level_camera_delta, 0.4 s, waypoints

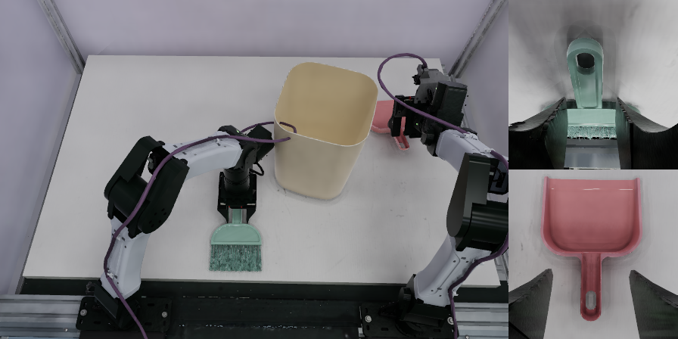R 381 858 638, -6 59 81, 100 1 7, 73. L -50 944 411, -1 100 -8, 100 1 -2, 45. Camera 956, -1 87 50, 100 1 0

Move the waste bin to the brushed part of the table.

R500500500500500500499 L489344503530509487499
